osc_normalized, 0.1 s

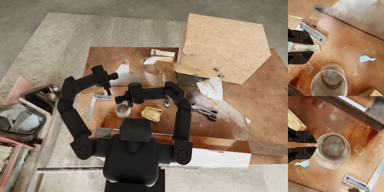R 421 90 158, 8 11 -99, 89 44 12, 11. L 509 282 169, 0 0 -100, -87 -50 0, 20. Camera -150 -45 1297, 51 2 -86, 8 -100 2

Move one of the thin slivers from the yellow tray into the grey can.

[0.008, 0.088, 0.000, 0.007, -0.012, 0.090, 1.00, 0.000, 0.000, 0.000, 0.000, 0.000, 0.000, 1.00]
